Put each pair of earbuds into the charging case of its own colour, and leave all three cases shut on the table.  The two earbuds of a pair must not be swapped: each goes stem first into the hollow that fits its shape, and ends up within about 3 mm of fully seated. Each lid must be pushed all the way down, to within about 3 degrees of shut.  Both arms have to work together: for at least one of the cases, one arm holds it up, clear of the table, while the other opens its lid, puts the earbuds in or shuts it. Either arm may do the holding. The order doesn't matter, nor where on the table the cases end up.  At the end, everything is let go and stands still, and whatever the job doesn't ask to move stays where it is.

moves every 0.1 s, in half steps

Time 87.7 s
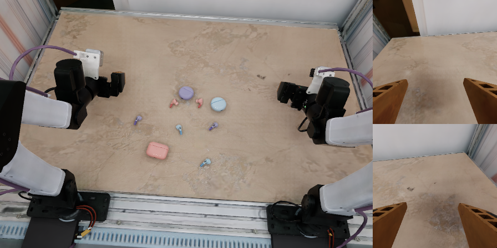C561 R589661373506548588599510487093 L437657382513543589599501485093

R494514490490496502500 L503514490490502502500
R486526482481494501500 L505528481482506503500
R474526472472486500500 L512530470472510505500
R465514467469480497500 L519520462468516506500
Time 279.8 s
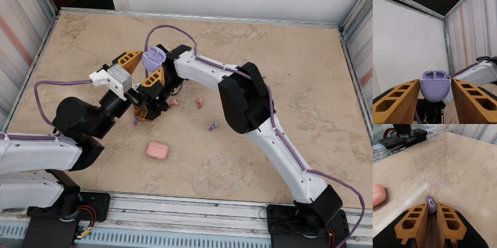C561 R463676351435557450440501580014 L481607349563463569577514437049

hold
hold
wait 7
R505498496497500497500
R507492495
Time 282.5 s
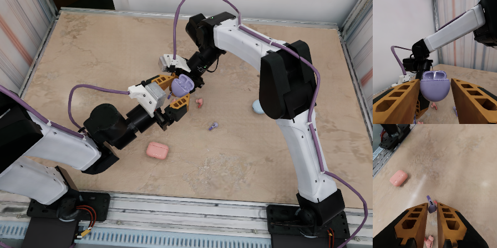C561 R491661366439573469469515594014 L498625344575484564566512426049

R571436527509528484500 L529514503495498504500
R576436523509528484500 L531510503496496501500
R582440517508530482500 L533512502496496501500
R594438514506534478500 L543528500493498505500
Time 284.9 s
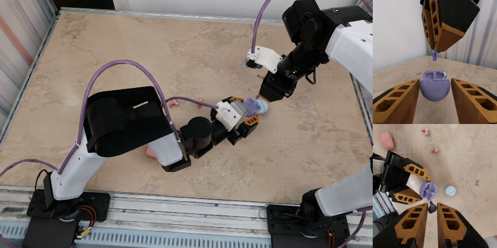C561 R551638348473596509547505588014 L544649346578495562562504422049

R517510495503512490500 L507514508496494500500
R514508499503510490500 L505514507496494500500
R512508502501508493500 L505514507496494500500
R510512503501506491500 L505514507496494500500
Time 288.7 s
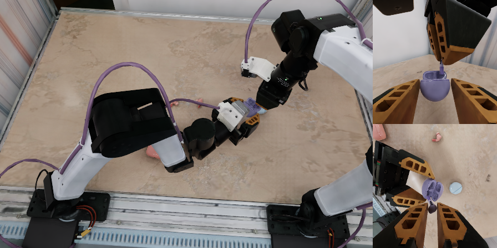C561 R551644346480598503549507587014 L545651348576496565565502424049

R493520505491502499500
R493520505491502499500
R493522505490502497500
R493520505491502499500
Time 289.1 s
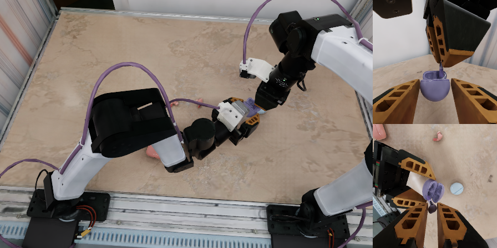C561 R550645346480598502549508587014 L545651348576496565565502424049

R495518504491502499500
R496516506493504499500
R498516505493504499500
R498516505493504499500
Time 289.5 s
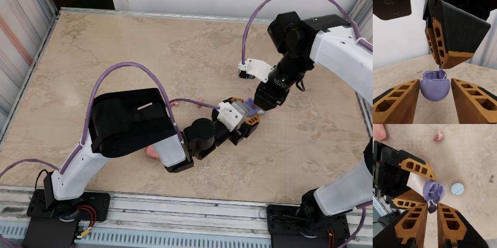C561 R550646346480598501549509587014 L545651348576496565565502424049

R499516507493502499500
R498512505496502500500
R499506503
hold
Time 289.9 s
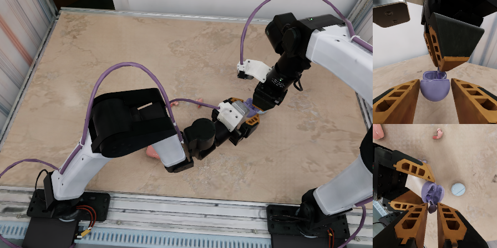C561 R550647347481598499550510586014 L545651348576497565565502424049

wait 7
R499502498498502501500
R499504498496502500500
R497504499
R496504500
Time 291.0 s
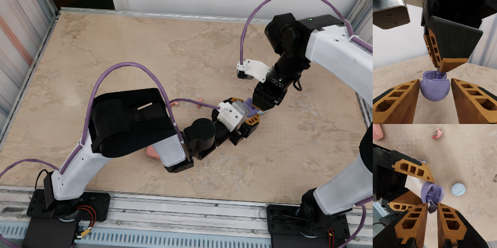C561 R550648347481598499551511585014 L545651348576497565565502424049

R494500500
R494496500
R492494501
R491496499
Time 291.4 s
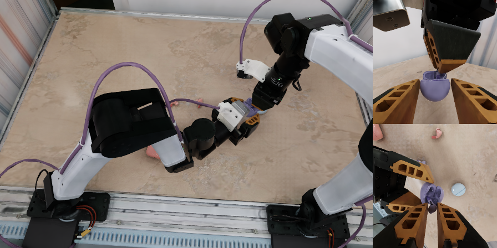C561 R549648347481598499551511585014 L545651348576496565565502424049

R493496499
R495498498
R495498498
R495498498
R495498498
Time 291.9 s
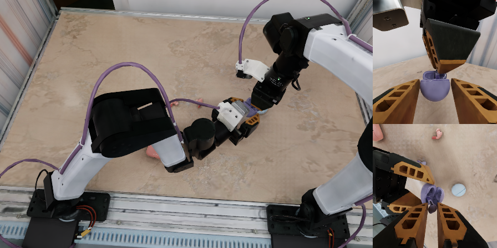C561 R549648347481598498551511585014 L545651348576496565565502424049

R497498497
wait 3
R499498498501502502500
R497496497
R497498497
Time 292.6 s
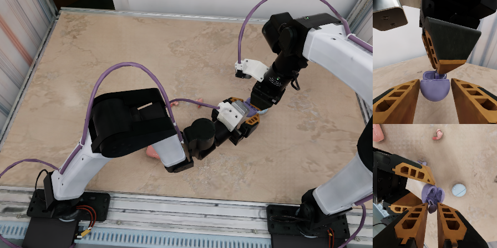C561 R549648347481598498551512585014 L544651348576496565565502424049

R497498497
R497500497
R497504497500500500500
R497506497
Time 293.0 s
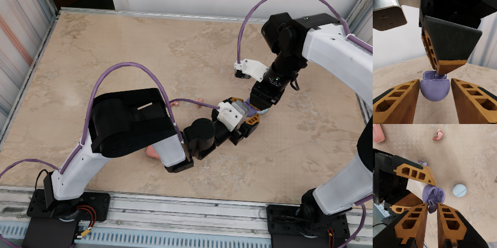C561 R548648347481598498552512585014 L544651348576496565565502424049

R497508497497498499500
R497508497
R497510497
R497508497
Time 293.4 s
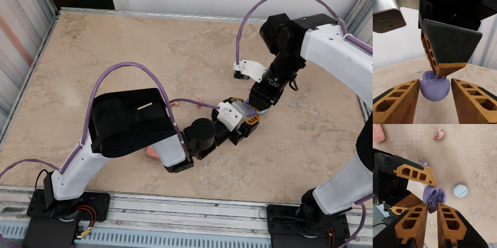C561 R548648347481598497551513585014 L544651348576496565565502424049

R499506498
R499506498
R499506498
R499506498
R499506498
R499506498
R499506498
R499506498
R499506498
R499506498
hold
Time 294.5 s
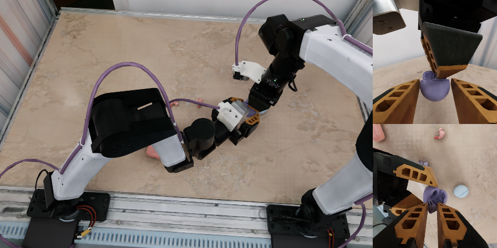C561 R547649346481598497551513585014 L544651348576496565565502424049

hold
hold
hold
R502500499500500500514
R502500499500500500506
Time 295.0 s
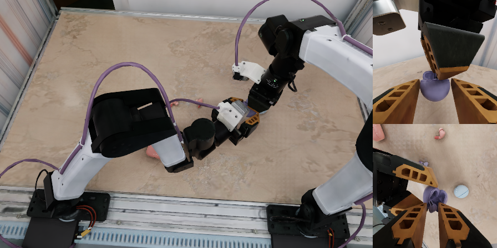C561 R547649346481598496551513585021 L544651348576497565565502424049

hold
R504500500
R504498500
R504498500
R504498500
R503498501
R503498501
R505494502
R506488504504502500500
R507472506510502503500
R507458508515504505500 L500500500
R512436513520502507500 L500504496499500503500
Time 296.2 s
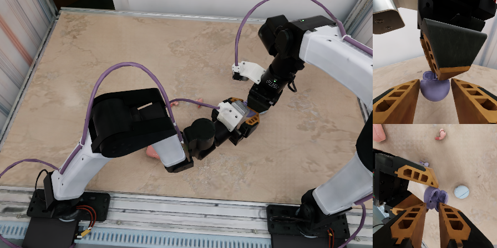C561 R547649346480598497551513585020 L544651348576497565565502424049

R515416516526498511500 L503508492498500505500
R514420520526486511500 L509510473497502510500
R510430520522472513500 L514512454496504512500
R500452517515458511500 L517512439495506515500
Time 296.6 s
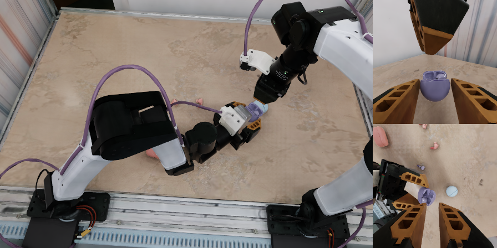C561 R549641350477597507546505589020 L547653343578499562562503422049

R495468515511448511500 L515504436498504516500
R487484516510442509505 L509492447499500513500
R480502514505440507505 L504482457500498511500
R475514512505438507500 L499480466501496508500
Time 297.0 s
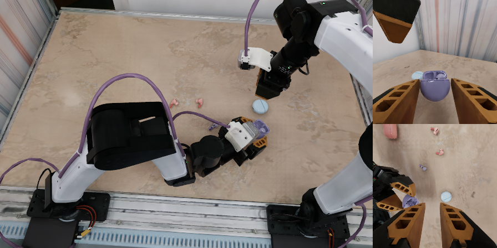C561 R548640353473596504523502597024 L550655332582505557557505418049

R468518513507438506500 L498482473501496508500
R460522507507438506500 L497486475502494510500
R454524510509438507500 L496484478504494509500
R445530509510436509500 L494482481503494507500
